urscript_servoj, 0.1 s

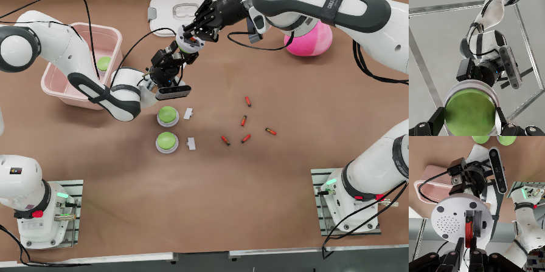R joints 35 -18 12 -127 62 138 98, 334 -4 472, 0 81 -59, -100 -1 -1, 9. L joints -4 45 -39 -124 -121 62 -69, 344 5 411, 1 -50 86, 37 -80 -47, 67. Camera -272 -23 1195, 39 -1 -92, -5 -100 -1
servoj([0.6147, -0.3062, 0.2016, -2.2175, 1.0841, 2.4058, 1.7148]) # right
rq_move(227) # right
servoj([-0.0783, 0.7926, -0.6816, -2.1669, -2.1073, 1.0833, -1.2087]) # left
rq_move(53) # left

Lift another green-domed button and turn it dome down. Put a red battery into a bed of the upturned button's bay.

servoj([0.6115, -0.3139, 0.1953, -2.2353, 1.0926, 2.4027, 1.7008]) # right
rq_move(254) # right
servoj([-0.0783, 0.7926, -0.6810, -2.1669, -2.1076, 1.0833, -1.2073]) # left
rq_move(172) # left
